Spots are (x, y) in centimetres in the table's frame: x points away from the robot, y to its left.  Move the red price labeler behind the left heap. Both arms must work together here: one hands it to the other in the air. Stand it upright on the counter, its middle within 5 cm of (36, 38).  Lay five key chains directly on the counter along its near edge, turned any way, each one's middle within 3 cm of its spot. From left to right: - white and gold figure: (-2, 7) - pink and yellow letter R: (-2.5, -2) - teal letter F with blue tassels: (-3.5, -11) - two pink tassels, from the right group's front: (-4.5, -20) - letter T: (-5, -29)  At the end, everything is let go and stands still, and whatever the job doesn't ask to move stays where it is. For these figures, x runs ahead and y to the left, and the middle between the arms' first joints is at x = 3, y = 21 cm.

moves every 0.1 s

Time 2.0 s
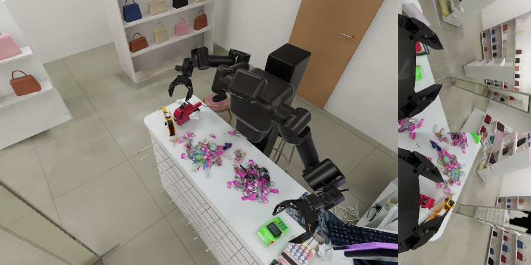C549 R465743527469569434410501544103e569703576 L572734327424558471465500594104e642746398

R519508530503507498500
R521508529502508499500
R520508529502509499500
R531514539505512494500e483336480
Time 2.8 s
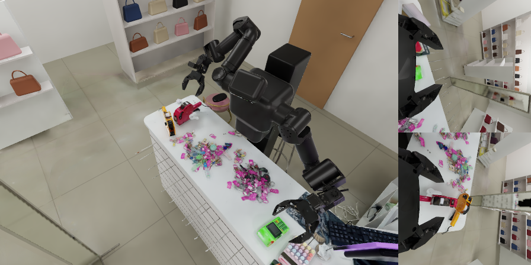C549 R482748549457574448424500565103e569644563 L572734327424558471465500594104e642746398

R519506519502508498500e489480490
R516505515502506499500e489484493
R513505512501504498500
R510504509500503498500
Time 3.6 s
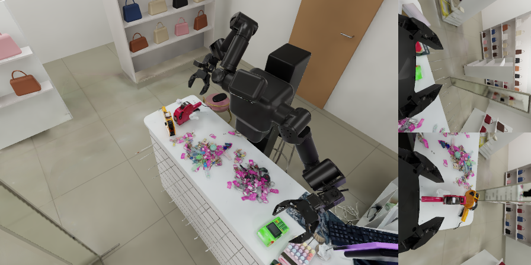C549 R489751556453576455431500572103e562636559 L572734327424558471465500594104e642746398

R505502505500502500500e483492502
R505501505e478490503
R507503505501502498500
R503502504
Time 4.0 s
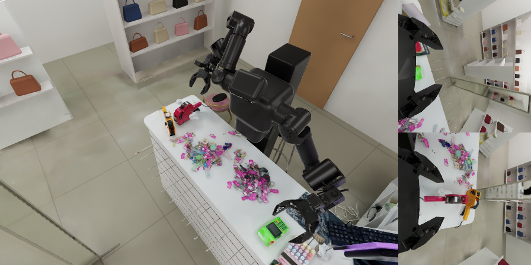C549 R491751558452576457433499574103e557633560 L572734327424558471465500594104e642746398

Re494498501
Re494498501
hold
hold
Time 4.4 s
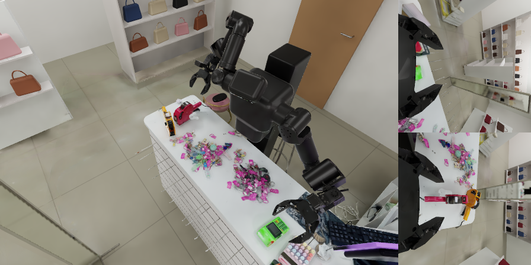C549 R491751558452577457433500574103e555633561 L572734327424558471465500594104e642746398

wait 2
R495510495
R490521489
R487527482498500500475e476512523
R485528481498500500475e472514524
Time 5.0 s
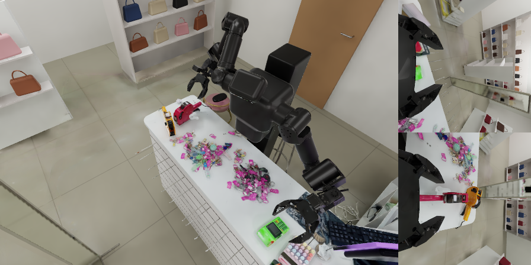C549 R486760555451577459435499576093e550637567 L572734327424558471465500594104e642746398

R489527482499499499479
R486525482499499500491
R483526480
R489516485
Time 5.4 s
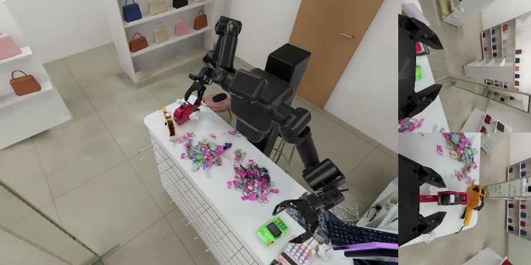C549 R481770550451577458435500576078e543644574 L572734327424558471465500594104e642746398

R491511488
R490515490
R493510491500499500460
R497502496500499500460
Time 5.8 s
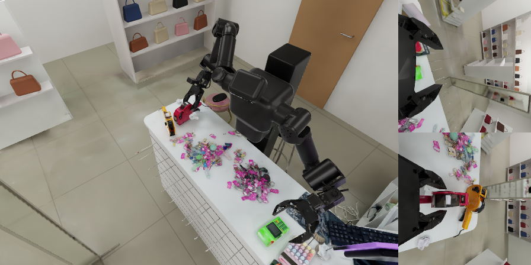C549 R478774547452577458434500575060e541648577 L572734327424558471465500594104e642746398

R499499499500500500460
R500500499500500500460
R500500499500500500460
R500500499500500500460
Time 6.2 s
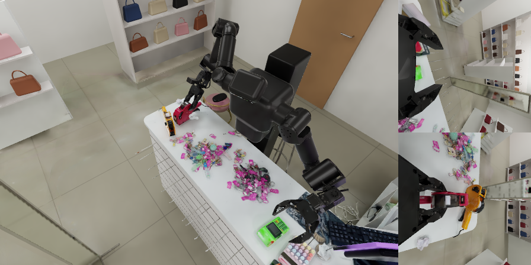C549 R478774546452577458434500575047e541647577 L572734327424558471465500594104e642746398

R500500499500500500460
R500489500
R500478500
R498471500
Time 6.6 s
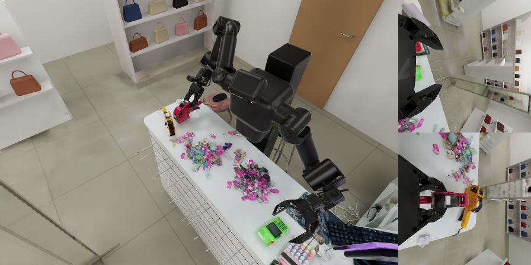C549 R479769547452577458434500576047e542643574 L572734327424558471465500594104e642746398

R498470499
R499482499
R499494499
R499498499
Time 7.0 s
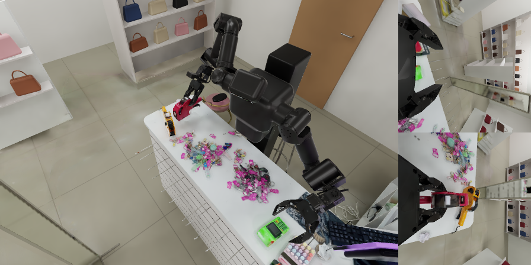C549 R479764547452577458434500575047e543638570 L572734327424558471465500594104e642746398

R498498499
R498498499
R498498499
R499498499
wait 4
L497501501500502500500e500500499
L489505505500507498500e499499498
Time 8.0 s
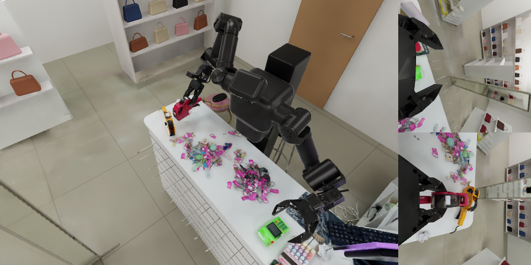C549 R478763546452577458434500575047e543638570 L571734328423558473467501594104e642746398

L479510510499513496500e498498495
L470514516499519495500e497498493
L465518523499523494500e496497491
L463521529499527494500e495496490
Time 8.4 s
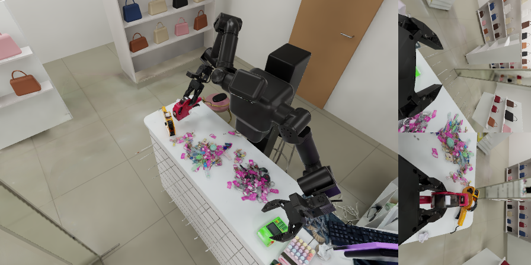C549 R478763546452577458434500575047e543638570 L559740336423564495497504600104e641745395

L464524535500530494500e495496489
L468527538500531494500e495495488
L472528541500532495500e495495489
L479528542500531496500e495495489
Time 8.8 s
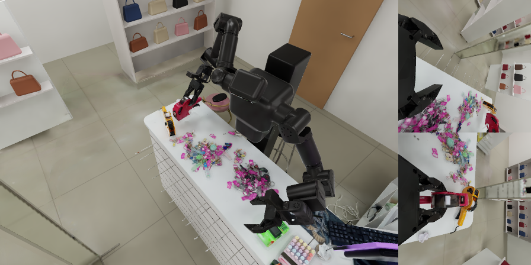C549 R478763546452577458434500575047e543638570 L547750350432569525537504593104e639744391

L486526540500529496500e496495490
L492524537501526497500e496495491
L496521531501523498500e497496492
L500518525501518498500e498496493
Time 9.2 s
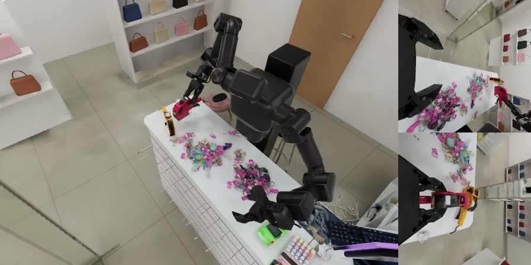C549 R478763546452577458434500575047e543638570 L543760367451571551572501569104e637742387

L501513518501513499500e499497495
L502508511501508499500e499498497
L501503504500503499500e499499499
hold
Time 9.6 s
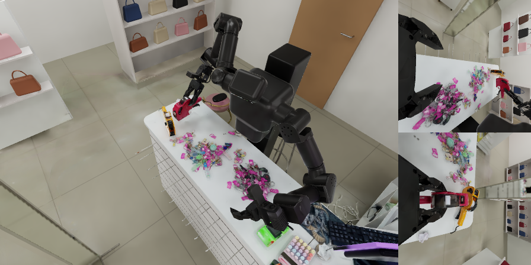C549 R478763546452577458434500575047e543638569 L543763371456571556579500562104e637741386

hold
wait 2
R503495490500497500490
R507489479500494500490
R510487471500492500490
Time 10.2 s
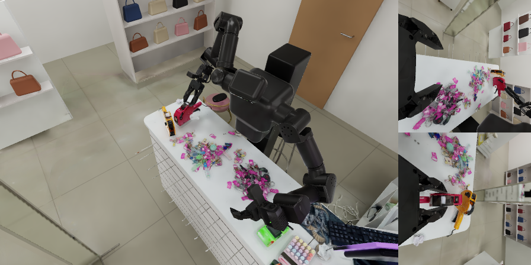C549 R480760540453576455430500572041e542635567 L543763371457571556579500562104e637741386

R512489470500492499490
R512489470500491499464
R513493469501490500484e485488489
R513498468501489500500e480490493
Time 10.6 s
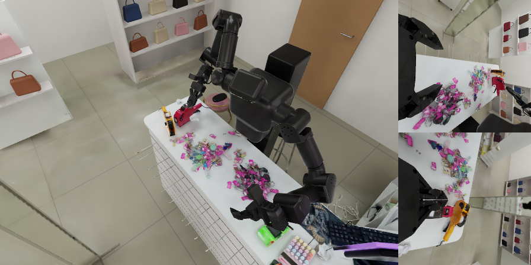C549 R483756529458576450422499563000e541630563 L543763371457571555579500562104e637741386

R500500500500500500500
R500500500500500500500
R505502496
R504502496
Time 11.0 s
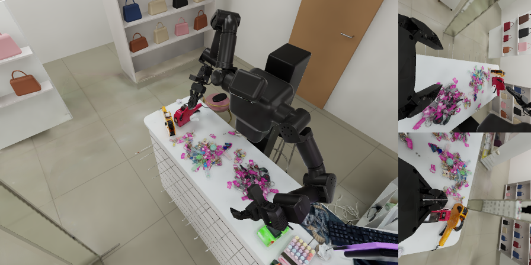C549 R484755524460575448420499560000e538629562 L543763371457571555579500562104e637741386

R502503502
R502503502
R504502512501501499540
R507501523501503499540
R507500532501505500540
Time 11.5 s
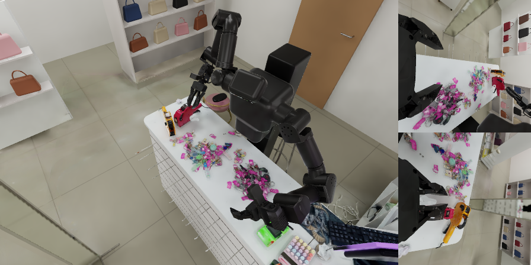C549 R486755530460576449421500562032e539629562 L543763371457571555579500562104e637741386

R508501536501506499540e500501501
R507501532501505499540e495500502
R508506530501505498540
R506508527501505499538
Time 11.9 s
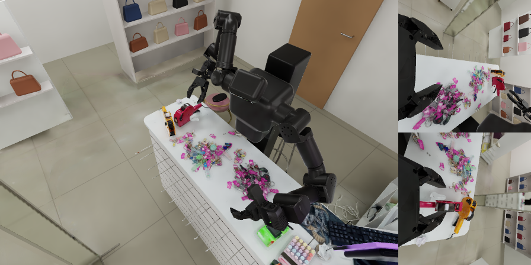C549 R488755541457577452425500566077e540630562 L543763371457571555579500562104e637741386

R504507522500504500526
R504505518500503500514e495506507
R503504514500502499505e491504505
R504505512500502498500
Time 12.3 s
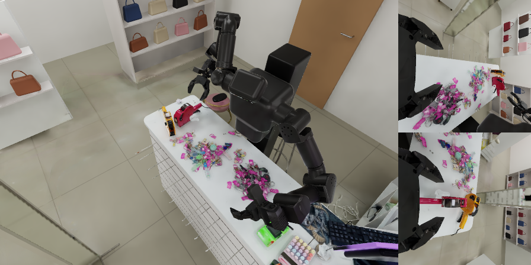C549 R489757549455577454428500570103e539632565 L543763371457571555579500562104e637741386

R503505510
R502504508
R501503507500501500500
R501503507
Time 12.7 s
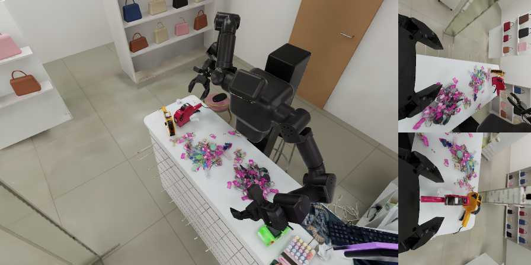C549 R490758552455577455429500571103e539633566 L543763371457571555579500562104e637741386

R502504506500502500500e495502503
R501504506e494502503
R503503505
R502501503
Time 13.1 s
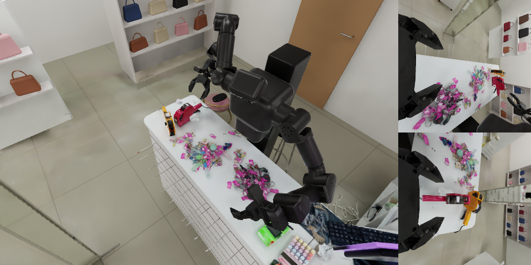C549 R490759554454577455430500572103e538634567 L543763371457571555579500562104e637741386

R501501501
R501501501
R501501501
R501501501
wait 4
R496508494500502500500
R491515488500503500500
R486520480499502500475
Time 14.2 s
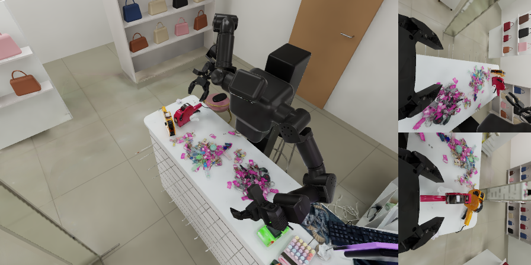C549 R488764552453578458433499574102e537636569 L543763371457571555579500562104e637741386

R483524479499501501475
R487518482499500501479
R488516484499499500491
R487519486
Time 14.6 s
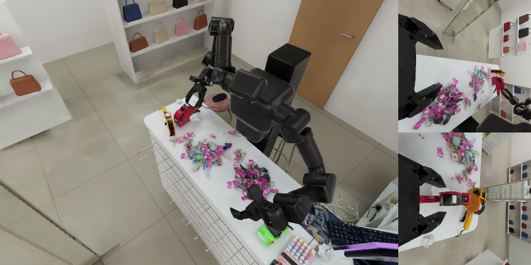C549 R483772546453578459434499575078e533643575 L543763371457571555579500562104e637741386

R487518485e495519513
R488515487e498518511
R491507492499500501460
R496501495499499501460
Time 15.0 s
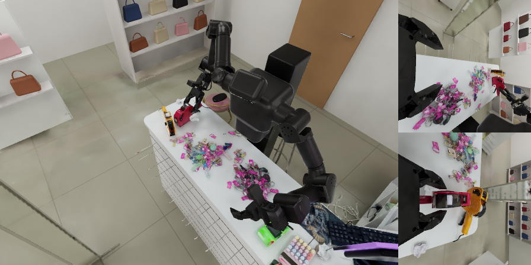C549 R479777543453577458433500574060e531648578 L543763371457571555579500562104e637741386

R499499499500500501460
R499499499500500500460
R499500500500500500460
R499500500500500500460
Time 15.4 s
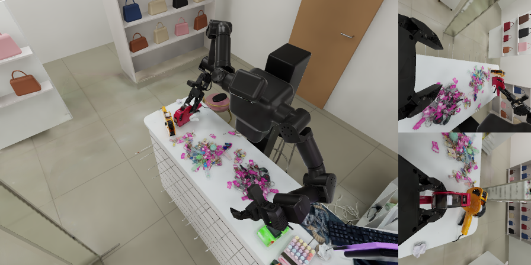C549 R479777543453577458433500574047e531648578 L543763371457571555579500562104e637741386

R500499500500500500460
R500488500
R500477500
R499471499
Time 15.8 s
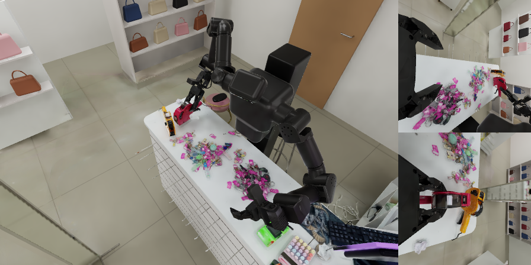C549 R480772543453577458433500574047e532643575 L543763371457571555579500562104e637741386

R499471499
R499483500
R499494500
R499498499
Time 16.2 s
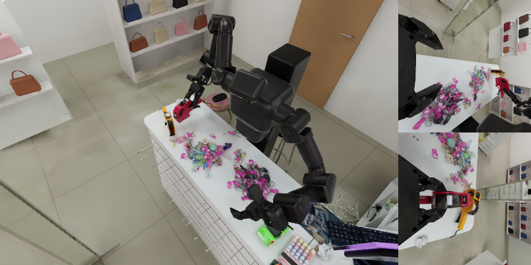C549 R480766543453577458433500574047e533637570 L543763371457571555579500562104e637741386

R499498499
R499498499
R499498499
R499499499
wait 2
R503493490500497501490
R506486480500495501490
R508483474500493500490
R510483472500492499490
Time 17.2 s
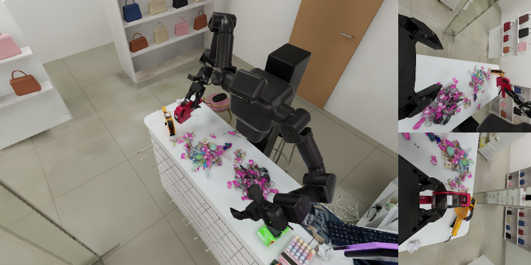C549 R482760534456577454428500569047e534633566 L543763371457571555579500562104e637741386

R511484472500492500490
R512489470500490500490
R513493468500489500490
R514495467500489500490
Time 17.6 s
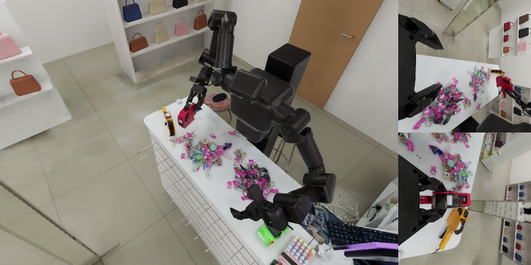C549 R487756521463576447418500558047e533628561 L543763371457571555579500562104e637741386

R508498482501494500490
R508500481501493500490
R511501473501490500490e483497497
R514500465499488499490e479498497
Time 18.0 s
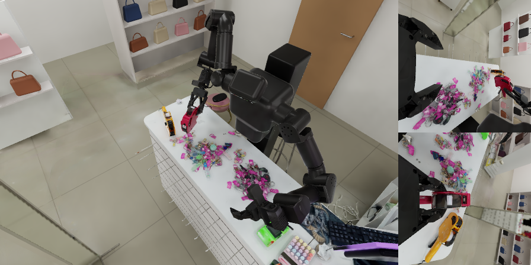C549 R490755511469577444412499547047e530627560 L543763371457571555579500562104e637741386

R510501480500493499490
R508501480500493500490
R509501471500490500490
R511500463500487500490e479501499
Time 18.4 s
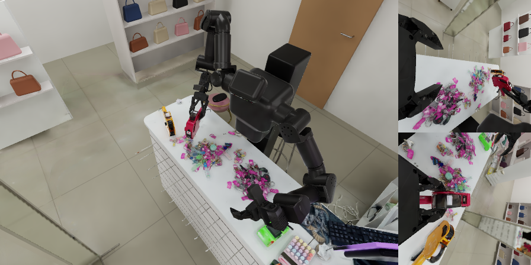C549 R494756500477577440407499536047e524628560 L543763371457571555579500562104e637741386

R507500478500492500490e482500497
R507500478500492499490
R507501471500490499490
R510499463499487500490
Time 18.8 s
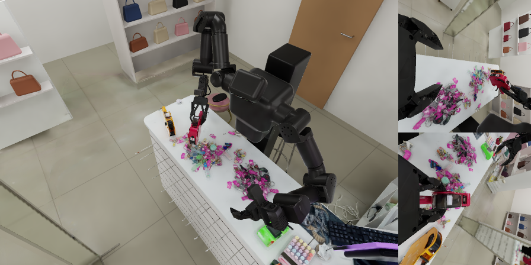C549 R496756489485577438403500524047e516628559 L543763371457571555579500562104e637741386

R507499477500492501490
R506499477500492500490
R507501471500490500490
R513501464500486499490
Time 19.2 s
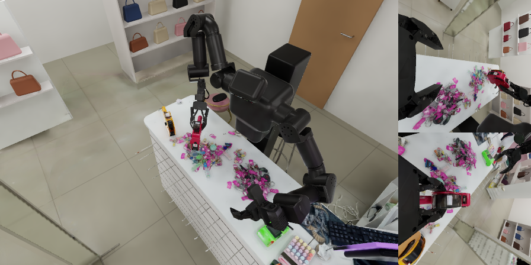C549 R498755478492576436401499512047e503629553 L543763371457571555579500562104e637741386

R512503479501491498490
R510502479500490500490e482506492
R507501471500489500490e485513505
R508498462499487500490
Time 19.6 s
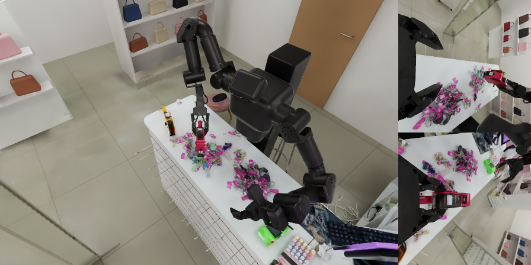C549 R501757469501578437400501501047e493631548 L543763371457571555579500562104e637741386

R504496474498491501490
R505498476499491501490e486521514
R505501471500489501490e477532517
R505494458496486502490
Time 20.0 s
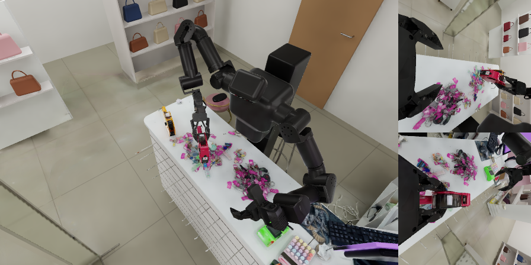C549 R503756456511577437401501484047e484642552 L543763371457571555579500562104e637741386

R503496474498492501490
R504499477499493500490e477541511
R505501470500490500490e465622539
R505494457497488500490
